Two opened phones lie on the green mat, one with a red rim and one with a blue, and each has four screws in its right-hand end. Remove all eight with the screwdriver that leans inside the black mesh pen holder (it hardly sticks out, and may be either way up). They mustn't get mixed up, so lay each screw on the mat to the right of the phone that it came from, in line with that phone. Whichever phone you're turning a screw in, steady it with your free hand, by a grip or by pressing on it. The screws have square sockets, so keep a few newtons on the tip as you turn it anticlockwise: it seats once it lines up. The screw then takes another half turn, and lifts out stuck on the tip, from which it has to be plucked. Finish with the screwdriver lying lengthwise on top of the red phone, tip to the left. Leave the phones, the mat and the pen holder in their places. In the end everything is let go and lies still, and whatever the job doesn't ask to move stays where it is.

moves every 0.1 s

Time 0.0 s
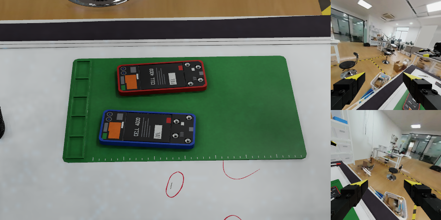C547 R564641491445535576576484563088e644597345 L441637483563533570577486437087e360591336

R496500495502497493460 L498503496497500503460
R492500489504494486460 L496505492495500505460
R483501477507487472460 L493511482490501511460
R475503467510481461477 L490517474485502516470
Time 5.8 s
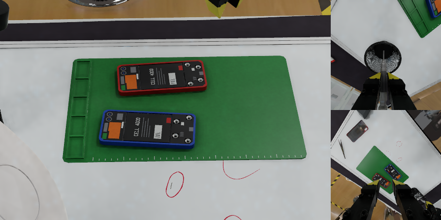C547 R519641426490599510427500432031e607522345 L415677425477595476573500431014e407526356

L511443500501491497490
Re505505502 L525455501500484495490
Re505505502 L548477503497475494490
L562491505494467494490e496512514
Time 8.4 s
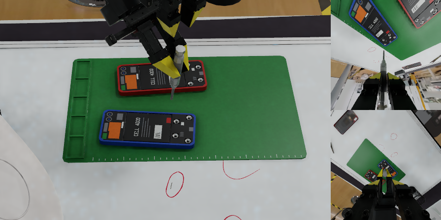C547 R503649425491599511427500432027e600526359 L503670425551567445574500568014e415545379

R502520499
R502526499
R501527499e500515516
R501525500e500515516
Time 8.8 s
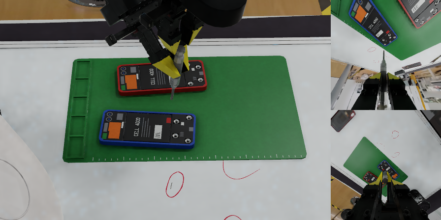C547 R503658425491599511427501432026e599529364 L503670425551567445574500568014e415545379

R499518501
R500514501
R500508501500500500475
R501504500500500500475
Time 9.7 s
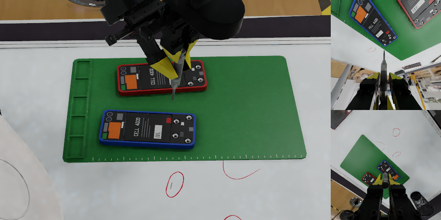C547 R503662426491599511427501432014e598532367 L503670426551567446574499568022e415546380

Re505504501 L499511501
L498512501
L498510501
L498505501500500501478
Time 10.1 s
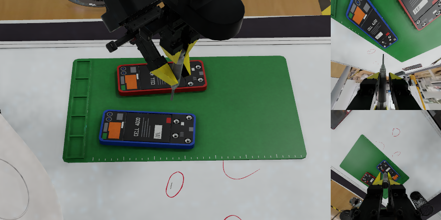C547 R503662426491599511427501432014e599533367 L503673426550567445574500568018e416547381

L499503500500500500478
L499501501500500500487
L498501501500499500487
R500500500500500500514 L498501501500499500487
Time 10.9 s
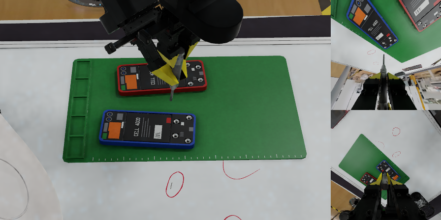C547 R502664426491599511427501432022e599534368 L502674426551567446573500568014e416547381

R501508501
R500504502500501500478
R500502502500501500478
R500500501500500500487
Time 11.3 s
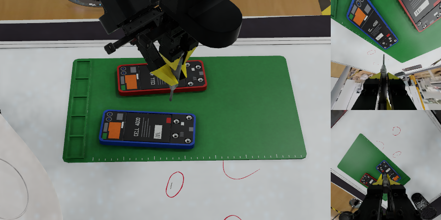C547 R502666426491599510427501432014e598534369 L502674426551567446573500568014e416547381

R500500501500500500487
R500500501500500500487
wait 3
L501499499500501500514
L501499499500501500511
L501500500500500500508
hold
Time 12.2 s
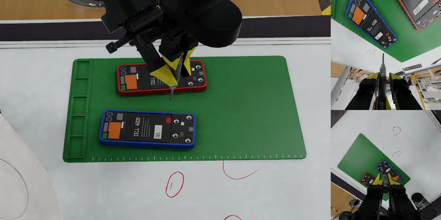C547 R502666426491599510427501432014e598534369 L503674426551567445573500568024e416547381

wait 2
L497499502
L495498504
R501499500 L489495511502501499500
R501498500500501500490 L484492517504502497500
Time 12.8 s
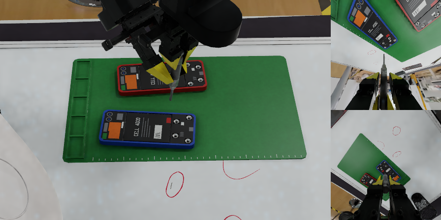C547 R503666426491599510427501432014e598534369 L500673427551566445575498566024e415548381

R501499499498513501490 L483497518515509489500
R501499498497525502490 L484504514525515482500
R502502497496539503490 L487511503530520478500
R502504496494550503490 L489516496534524476500
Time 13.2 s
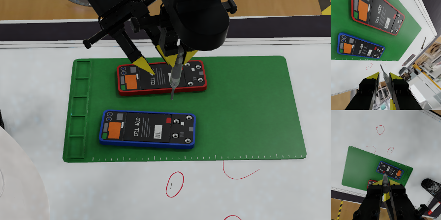C547 R503666426492599509403494475014e594531369 L495675434557571459582453533024e403552376

R503507495494553502490e488494501 L490518493536524478500
R503507496495553502490e492497501 L490518492537524479500
R501506496495553503490 L490518491538525481500
R502507496495554502490 L490519493538524484500
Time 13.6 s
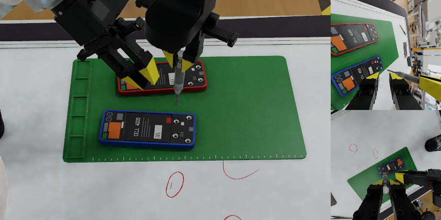C547 R504668425494600507418491557014e588528369 L492682434565572478563432464024e385566367

R504508494495553501490e488495501 L490519494539524487500e462543475
R504507494495553501490e494498501 L490519495541525488500
R501506496496553502490 L490519494541524491500
R503507497496554501490 L489520496542523493500
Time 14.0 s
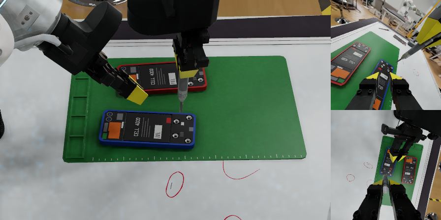C547 R505671424496600504490495599014e582525369 L489689433571570497527469409024e371585357

R504508493496554500490e484494500 L491521496534518495500
R503506494496554499490e488497501 L493522496525513497500
R500506495497553500490 L496522497514506499500e495529488
R500507495497553499490 L499520497504500499500
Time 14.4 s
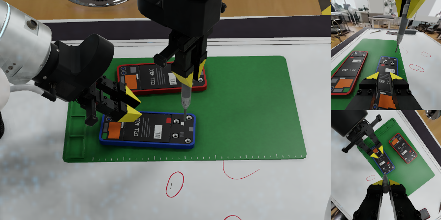C547 R506673424498600502569500573014e574522369 L487696432574567508511500401024e366601349

R501510493497543499490e493502505 L500514497
R498510496498533499490e501507508 L500508498
R496511498499518500490 L500504500
R496510500500505500490
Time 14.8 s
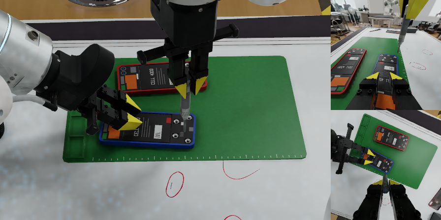C547 R505677422500600500592500539014e573524371 L487699431574567508511500401024e366604349

R498507499e513512508
R499504499e521513507
R498500503
R500500502
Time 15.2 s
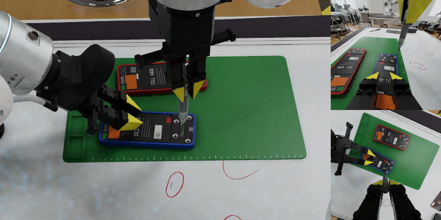C547 R504678422500600500592500539014e577527373 L488699431574567508511500401024e366604349

hold
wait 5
R502502502499492500490 L499502500
R504505504499484499490 L499503499
R504509506500485500490e521520510 L499507498
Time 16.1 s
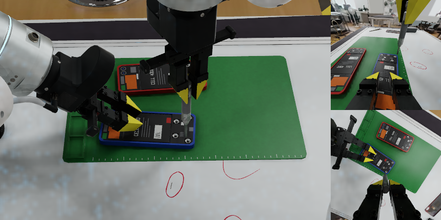C547 R506680422501600499585500552014e579530375 L488700431574567508510500401024e366605349

R502512505499487500490e524524512 L498509497
R500512504499493501490 L497509497
R501511503 L496507498
R502508499500494500490e514514505 L496504499
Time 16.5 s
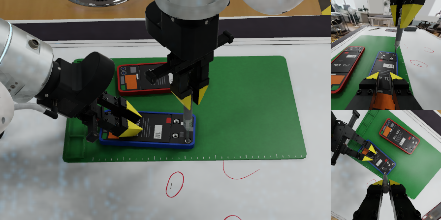C547 R506684423501600499579500561014e585536378 L487702430574566508510500401024e366607349

R501505498500488500490e519516504 L497503499
R500503498500479500490 L497503499
R500503497500471500490 L497503499
R500503497500460500490 L497503499
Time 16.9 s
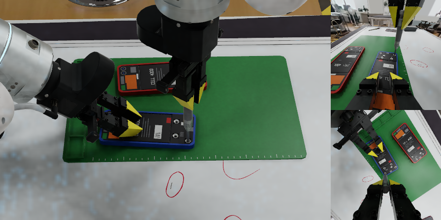C547 R506684423500600500550500587014e591541378 L487702430574566508510500401024e366607349

R500503496499450499490 L497503499
R500503496499448499490 L497503499
R501502496500447500490 L497503499
R502503496500462500490 L497503499
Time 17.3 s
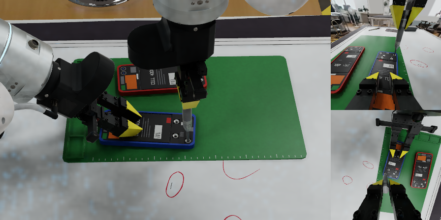C547 R506684422500600501475499597014e596545379 L487702430574566508510500401024e366607349

R502503497500477499490 L497503499
R503502498499489499490 L496503499
R503502498 L496503499
R503503499 L497503499
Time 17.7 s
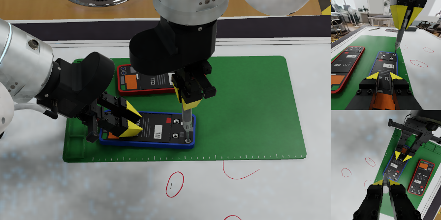C547 R506684422500600501461500592014e598547379 L487702430574566508510500401024e366607349

R503503499 L497503499
R503502499 L497503499
R503502499 L497503499
R503503499 L497503499
R503503499 L497503499
R503502499 L496503499
R503502498 L497503499
R503503498 L497503499
R503503499 L497503499
R503502499 L497503499
R503503498500487499490 L497503499
R503503498500475499490 L497503500
R504503497500460499490 L498502500
R504503497500448500490 L498502500
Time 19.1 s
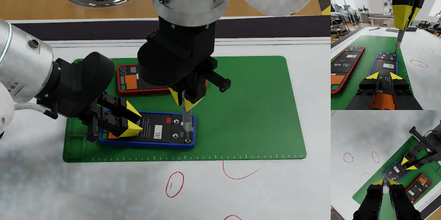C547 R506684421500600501422499562014e600549379 L487702431574566508510500401024e366607349

R505502498500446500490 L498502500
R505502499500446499490 L498502500
R505502500500447499490 L498502500
R505501501500446500490 L497502500
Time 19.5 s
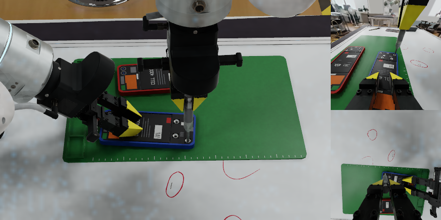C547 R507684421500600502402500481014e605554378 L488702431574566508510500401024e366607349

R505501502500446500490 L497502500
R504501502500447500490e506506499 L498502500
R503501502500446500490e505505499 L498502500
R503501501500446500490 L497502500
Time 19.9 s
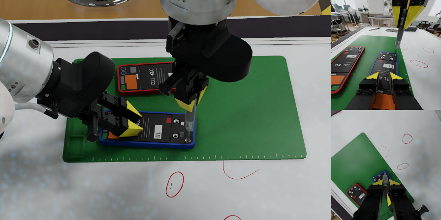C547 R508684422498600501450500413014e608557378 L488702431574566508510500401024e366607349

R502501501500447500490 L497502499
R502501502500446500490 L497502499
R501501502499453499490 L498502500
R500501502500461499490 L498502500
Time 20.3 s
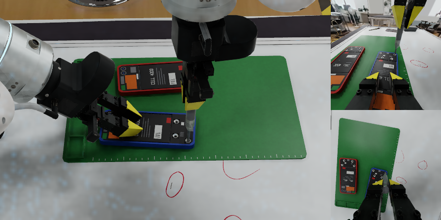C547 R508684423498600500525500403014e610560377 L488702431574566508510500401024e366607349

R500498502500479500490 L497502499
R500495501500495500490 L497502499
R500490501 L498500500
R499486501 L499498500
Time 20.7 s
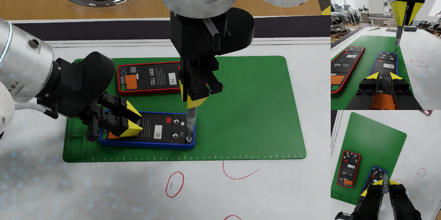C547 R509682423499600499536500407014e611560377 L487702431574566508511500401024e366606349

R503485501500508501490 L500491500
R507486502500516502490 L502485500
R520492504498534504490 L517485499
R528498505497550506490 L530490498
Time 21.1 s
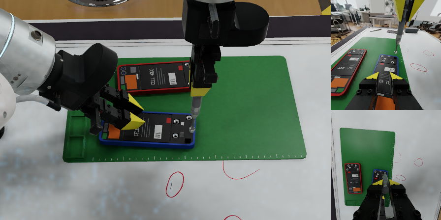C547 R512678425494600499497499400014e616559372 L490698431574567509512500401024e367604351

R536503505496554506490e521490474 L543496495
R537504503494554506490e519489474 L547500493
R538504501492555505490 L549501492
R538504502491555505490 L548502494
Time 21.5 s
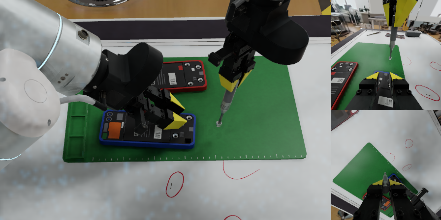C547 R525679427484599499424487436014e623556363 L508698430574566509512500401024e375606363

R536504503490554505490 L548503494
R535504503489553505490 L547503494
R526509501492537504490 L543505495
R518514500495521503490 L540507496
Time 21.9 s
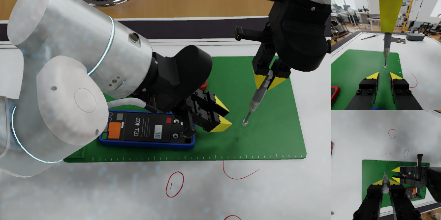C547 R536681428476597499403476497014e628555356 L526698429574566509512500401024e387608374

R508511499497509501490 L530513498e528504523
R504506501 L522517499e523507517
R500501502 L512515498
L506510499
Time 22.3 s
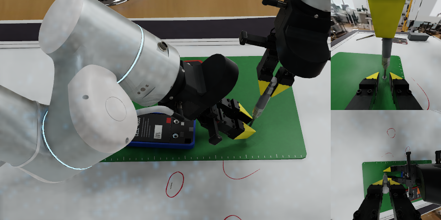C547 R538683428476597498403476502014e628556356 L534702429574566508510500401024e395610381

L501506500
L500503500
hold
hold
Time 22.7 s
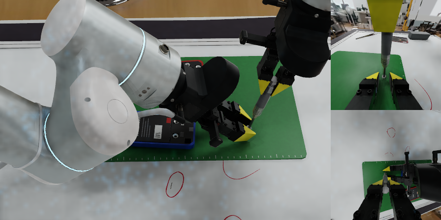C547 R538683428476597499403476502014e628556356 L534704429574567508510500401024e395611381

hold
hold
L501499499500500500476
L501499499500500500476
L501499499500501500490
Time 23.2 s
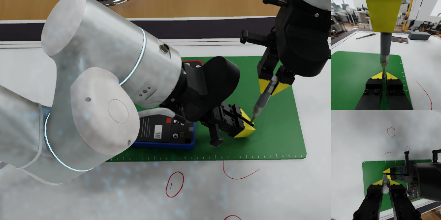C547 R538683428476597499403476502014e628556356 L534703429574567508511500401008e396611381

L500499499500501500493
R500498499 L500499499500500500493
R501496499 L500499499500500500493
R502490500499503500490 L500500499
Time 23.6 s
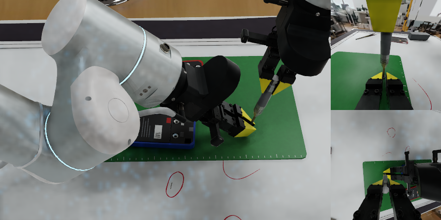C547 R538682428476597498403476503014e628555356 L535703429574566508510500401008e396611381

R503485500499506500490 L499502499
R501486501494525500490 L499504500
R499490500489542500490 L499505500
R498495501488548499490 L500504500500500500517
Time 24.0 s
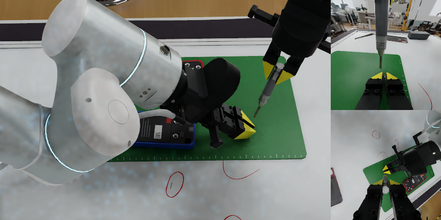C547 R539677430475597499416479550014e625548354 L535704428574567507510500400010e395611381

R497498499486551498490 L500502501500500500517
R497500496485552498490 L494495500500499500512
R498500497486552498490 L490489500
R494500495487551497490 L476484500
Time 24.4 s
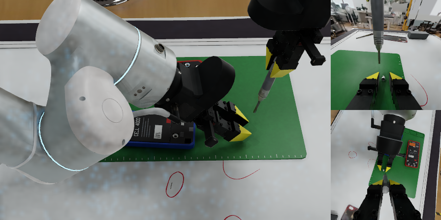C547 R539676431476597499482497598014e613537358 L531702428574567507510500400023e392609379

R490501495487550496490e456470513 L465480500
R466503491489546493490 L447486504
R445505488491543490490 L436491506
R426507483493539489490 L429495509
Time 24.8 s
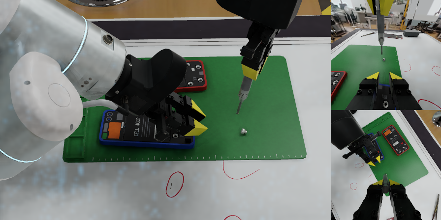C547 R527676430487599499556508583014e589526366 L510699428574567506508500400023e378605366

R422506484495539488490e426492525 L427496510
R431507486497532490490e463509523 L440500509
R440504498500524493490 L451505508
R465502505501513497490 L473506504e491498486
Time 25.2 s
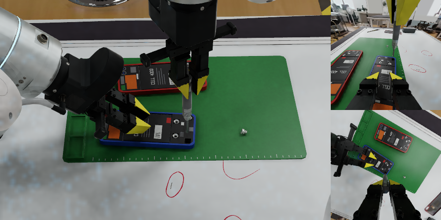C547 R504679425501600498588500547014e571526374 L489700430574567507510500400023e367603351

R482501505e510514511 L486505504e497498495
R497502502e515510505 L497503500
R498501502
hold
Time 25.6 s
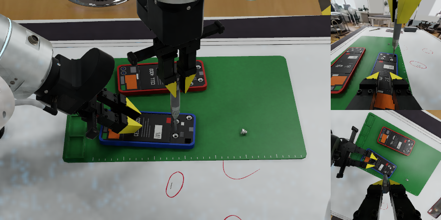C547 R501680426500600498588500547014e573529376 L487701431574567508510500401023e367603350

hold
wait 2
R500503500501500500490 L500502500
R500505501502499501490 L500503501
R501509500502499501490e515513507 L500505501
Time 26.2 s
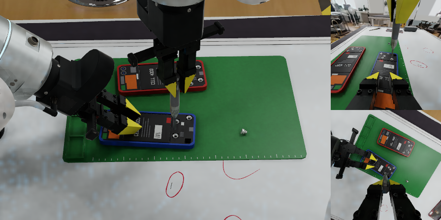C547 R501681426500600501588500548014e573530377 L487702431574567508511500401023e367604350

R501513498502499501490e520518509 L500506500
R499512499 L500504500
R501510499500499500490 L499502500
R502507498500491500490e518515505 L498502499
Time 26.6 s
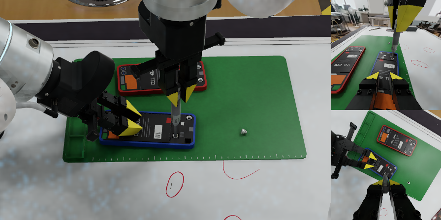C547 R502685426499600502586500551014e578535379 L487702431574566508511500401024e367604351

R501505497500483500490e526519505 L498502499
R501504498499477500490 L499502499
R500504497499471500490 L499502499
R501504496499460499490 L499502499
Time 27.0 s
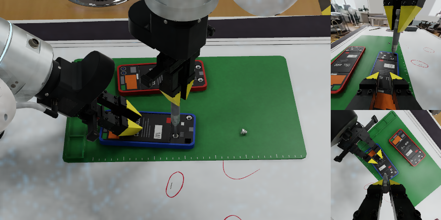C547 R501685426498600502557500582014e587541380 L487702431574566508510500401024e367604351

R501504496499450499490 L499502499
R501504496499448499490e518517503 L499502499
R502504496499447499490 L499502499
R502503496499446500490 L499502499
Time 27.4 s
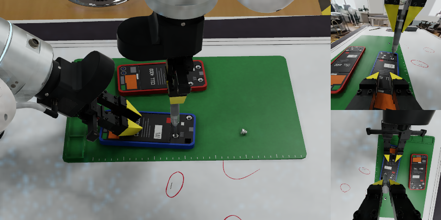C547 R501685425498600500478499598014e594547381 L487702431574566508510500401024e367604351

R503503496499446500490 L499502499
R503503497500446499490 L499502499
R502503498500446499490 L499502499
R503502499500445499490 L499502499
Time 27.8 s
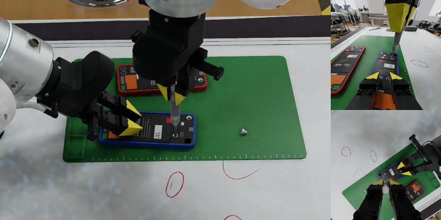C547 R502685424499600499412499547014e598552382 L487702431574566508510500401024e367604351

R503502499500446500490 L499502499
R502502500500446500490 L499502499
R502502500500446499490e501505502 L499502499
R502502500500446499490e500504502 L499502499
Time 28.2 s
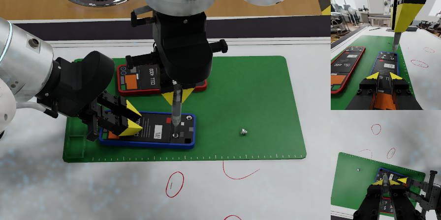C547 R503685425500600499407500464014e601556382 L487702431574566508510500401024e367604351

R501502500500446499490 L499502499
R501501500500446499490 L499502499
R501501500500445500490 L499502499
R501502500500445500490 L499502499
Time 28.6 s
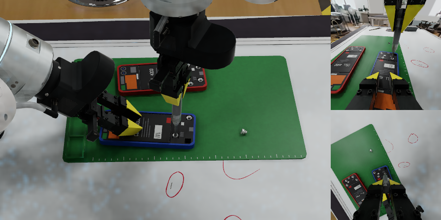C547 R503685426501600500467500406014e603559382 L487702431574566508510500401024e367604351

R501502500500446500490 L499502499
R501501500500457499490 L499502499
R501500500500469499490 L499502499
R501497501500484499490 L499502500
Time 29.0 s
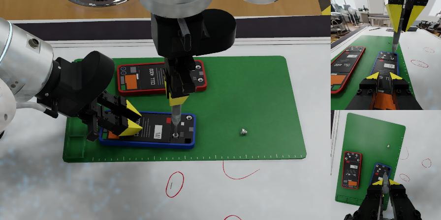C547 R503684426501600501524500403014e604561382 L487702431574566508510500401024e367604351

R501494501500497499490 L499502500
R501489501 L499499500
R501485501 L500495500
R506486501500512503490 L503489500
